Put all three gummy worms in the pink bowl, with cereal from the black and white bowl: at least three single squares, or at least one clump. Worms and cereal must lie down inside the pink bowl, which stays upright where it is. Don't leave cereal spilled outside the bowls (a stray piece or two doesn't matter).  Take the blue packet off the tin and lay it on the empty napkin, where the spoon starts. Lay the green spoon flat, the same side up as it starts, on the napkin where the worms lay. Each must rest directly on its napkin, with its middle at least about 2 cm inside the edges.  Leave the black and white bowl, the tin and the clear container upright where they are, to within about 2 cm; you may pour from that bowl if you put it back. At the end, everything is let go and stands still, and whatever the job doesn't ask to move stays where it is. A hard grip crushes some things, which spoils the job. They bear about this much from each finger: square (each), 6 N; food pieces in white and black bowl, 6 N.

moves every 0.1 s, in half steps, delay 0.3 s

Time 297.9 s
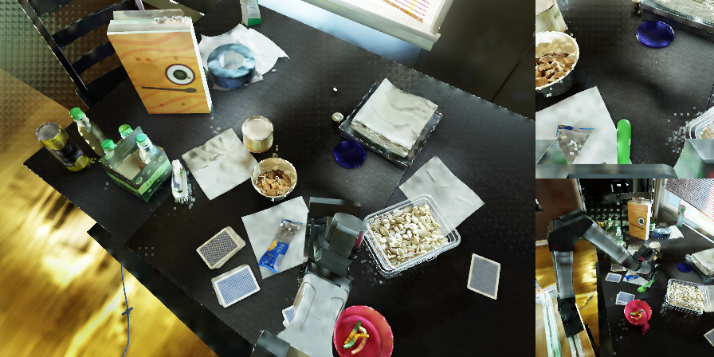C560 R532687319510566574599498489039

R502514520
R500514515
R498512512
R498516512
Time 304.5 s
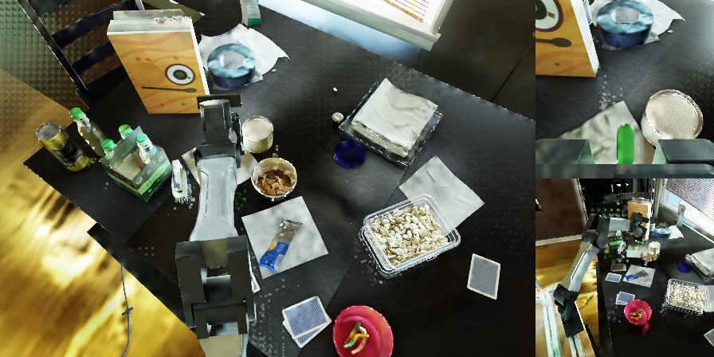C560 R475678380497563577600499505015

R492532498490504499500
R500532494492504498500
R504516499
R503518503
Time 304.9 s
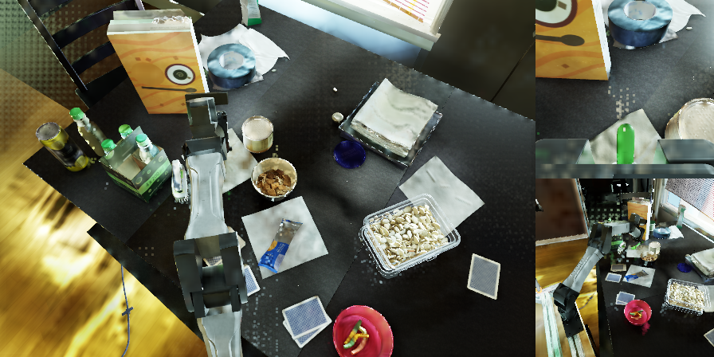C560 R467685385496565576600499505015

R503518503
R501516504
R501522503
R501526503
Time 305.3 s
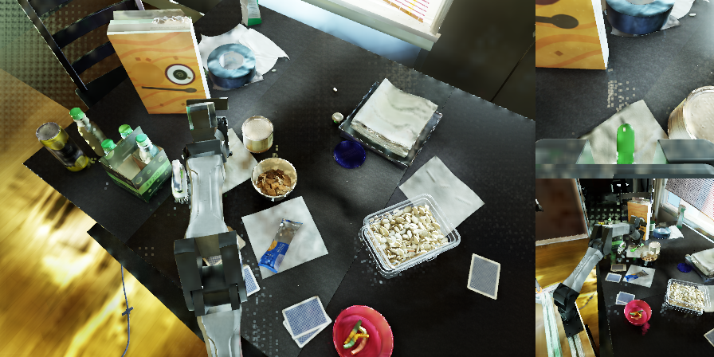C560 R468689385498567574600499504015

R502528501
R502528501
R502528501
R502524501
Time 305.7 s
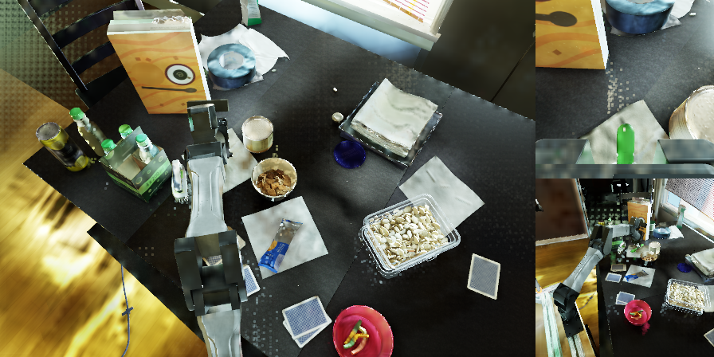C560 R468691385498566575600499504015

R502522501
R502522501
R502518501
R503516499
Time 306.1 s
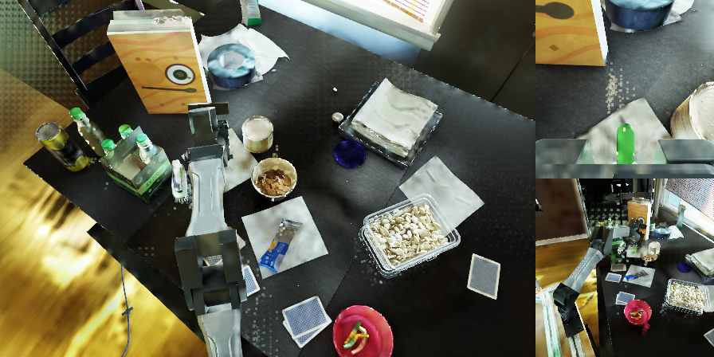C560 R468693385498566575600499504015

R503516499
R503514499
R501510498
R501510498
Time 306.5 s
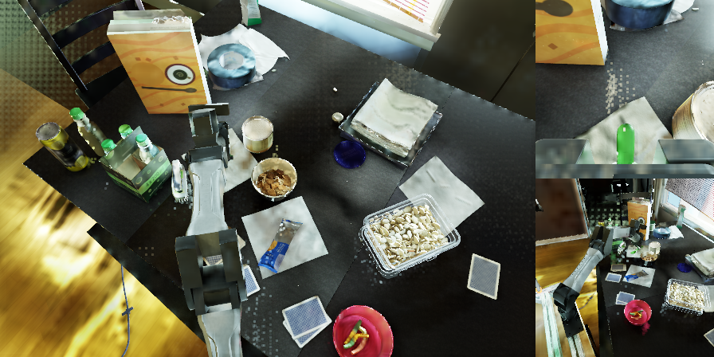C560 R468694385498566575600499504015

R501508498
R500506500
R500502500500500500517
R500500500500500500517
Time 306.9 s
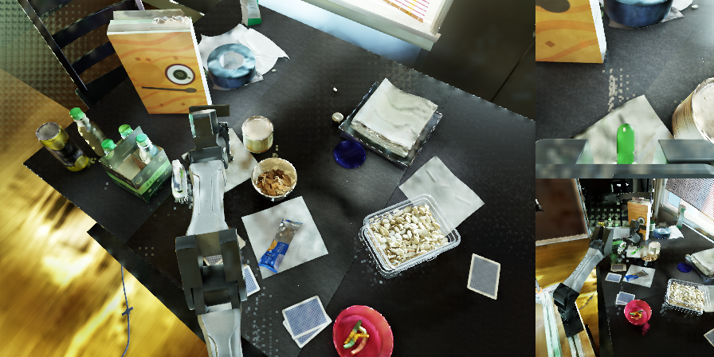C560 R468695385498566575600499504015

R500498500500500500510
hold
hold
hold
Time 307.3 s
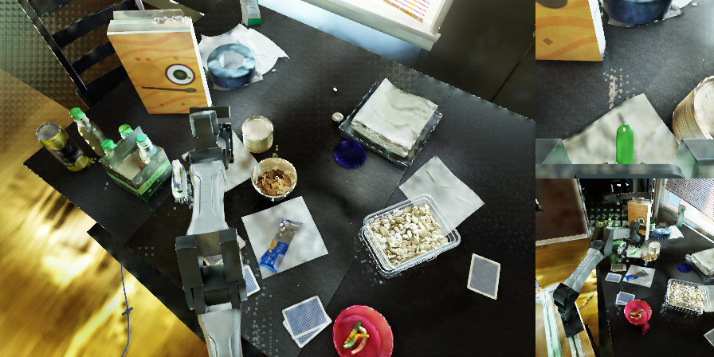C560 R468696385499567575600498503033

R499486502502500501500
R499474504504500501500
R498462506506500502500
R498448508508500502500
R497432510511500504500
R496418511514500502500
R500406506514500502500
R503390503514498502500
R514372488515500500500
R525358474515502498500
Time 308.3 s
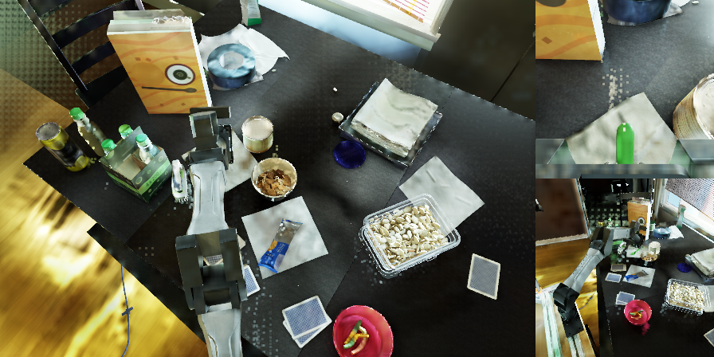C560 R468697385499567574600499503032

R537358461514504494500
R545360462516506490500
R550372459515508486500
R558386455512510483500
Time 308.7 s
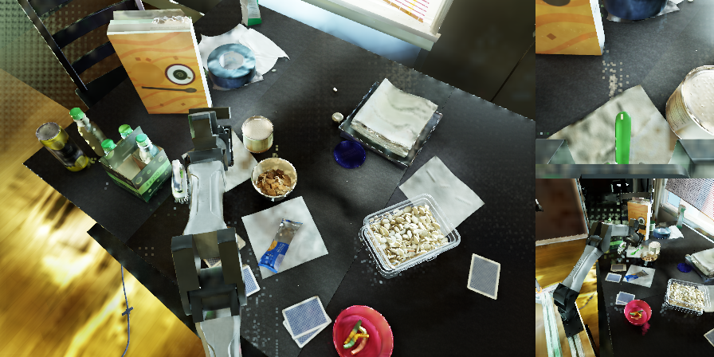C560 R469691379499569572600498503032

R564398449510510480500
R569404446509512478500
R574412444509510478500
R574414452510510480500
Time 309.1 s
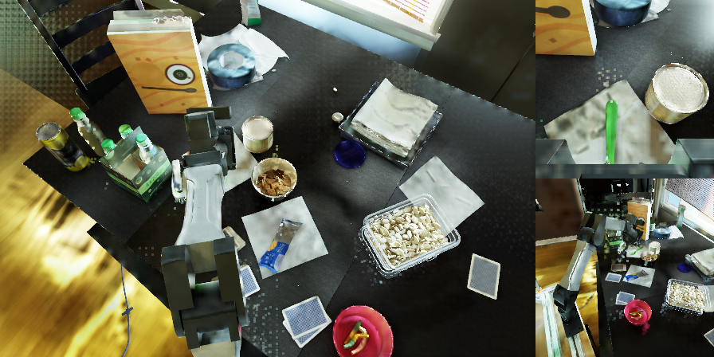C560 R474682370506569572600493499032

R560422469511506485500
R555434479512504487500
R549444484512502489500
R540450487511502491500
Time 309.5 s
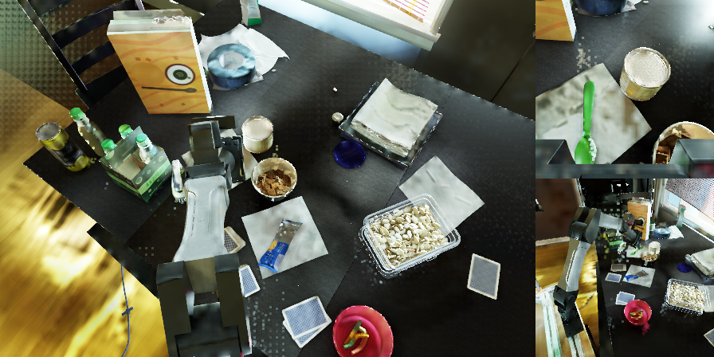C560 R482678359516570570598484494032

R534454500513500493500
R527454508514500494500
R524454512514498496500
R523456513514498496500
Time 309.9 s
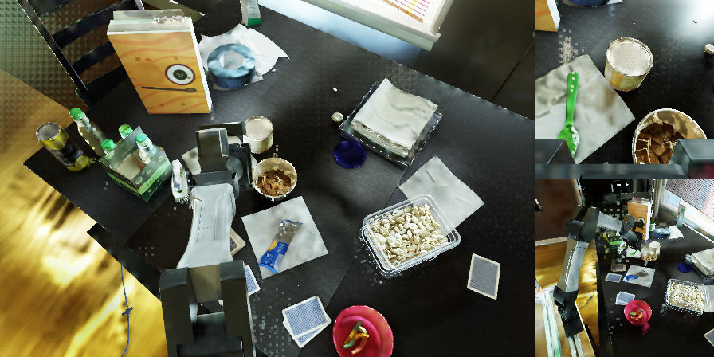C560 R487679355520570569598480492032

R521454513512498495500
R519460512509498497500
R515468511509498497500
R515474513509498497500
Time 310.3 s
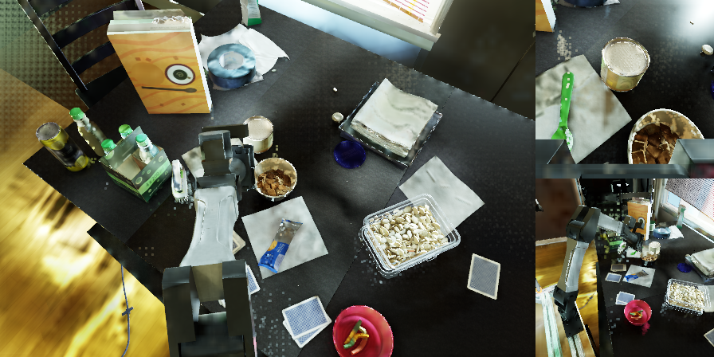C560 R489680356521568570597479491032

R514476515508498496500
R516478509505498497500
R517480507
R517480507
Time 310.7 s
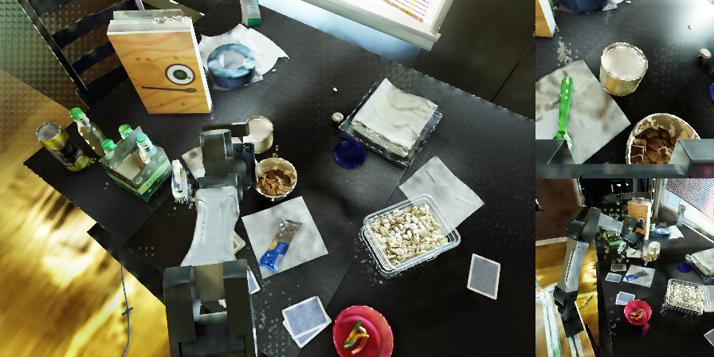C560 R489679357521567571597480491032

R515482507
R513480506
R513482506
R510482507
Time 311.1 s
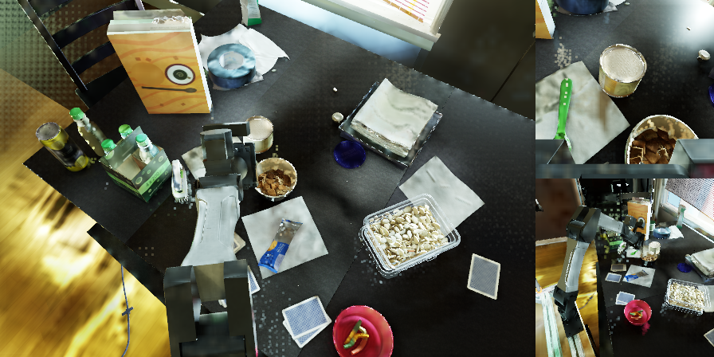C560 R489679358521566572597480490032

R506482506
R500482506
R496482507
R494482506
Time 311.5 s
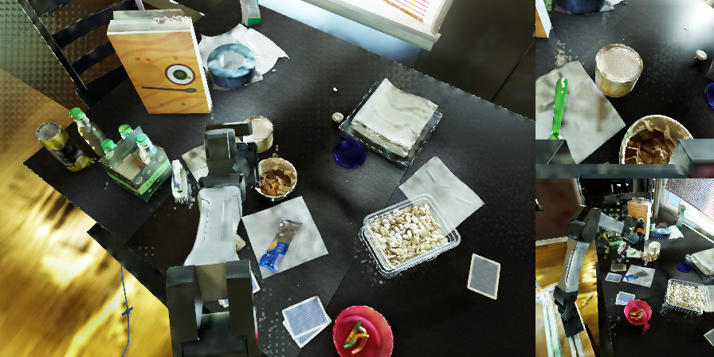C560 R491679358522566571597478490032

R494484506
R496484507
R496484505
R497486503
R497490501
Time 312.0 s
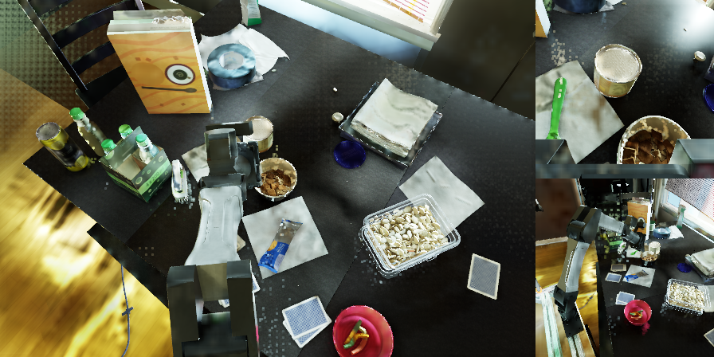C560 R492678358522566572597478491032

R497492501
R497492501
R497492501
R497492501
R497492501
R498492499
R500496500
hold
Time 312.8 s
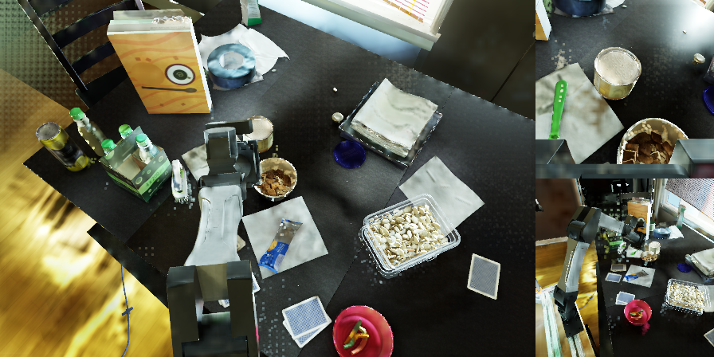C560 R491677358522566572597478491032

hold
hold
R498504499
hold
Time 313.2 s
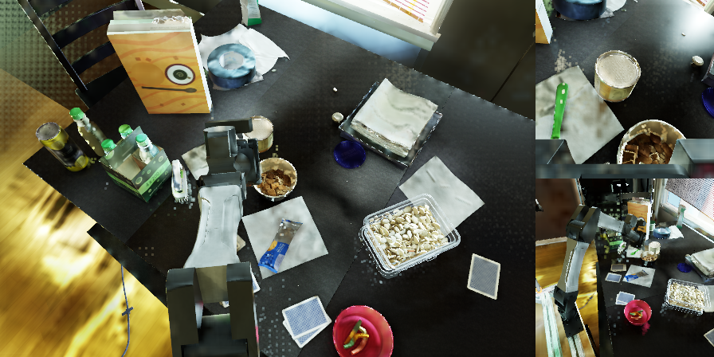C560 R491676358522565573597478491032

R500504500
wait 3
R500512506
R502520513
R502530515
R500544515
R501560509
R503570503492500500500
R503574499490500499500
R503572497490500499500
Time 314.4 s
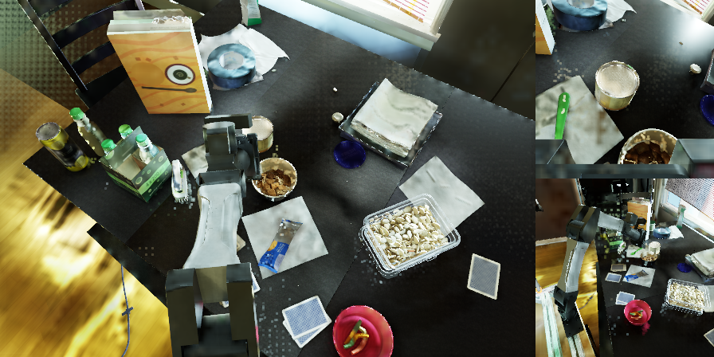C560 R491674361521562575597479490032

R504568495490500499500
R503570490490500499500
R504572489488500498500
R504574487488500498500
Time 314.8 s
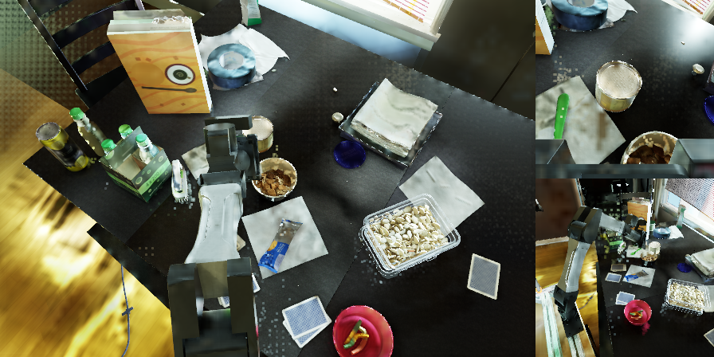C560 R491676362521561576597479490032

R503576482486500498500
R504576480484500497500
R505578478484500497500
R505578476482500497500
